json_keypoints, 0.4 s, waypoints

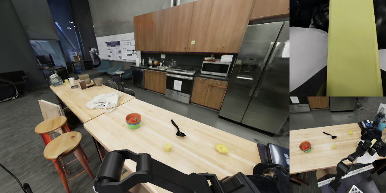R 235 -481 59, 30 -76 -57, -92 -39 4, 31. Camera -45 -255 566, 77 46 -43, 50 -87 -4
{"arm": {"points": [198.3, -389.3, 126.8, 258.5, -470.8, 57.6, 211.3, -491.1, 59.5]}}

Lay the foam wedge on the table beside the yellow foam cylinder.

{"arm": {"points": [195.7, -366.7, 179.1, 255.3, -447.9, 109.8, 213.0, -467.1, 111.5]}}
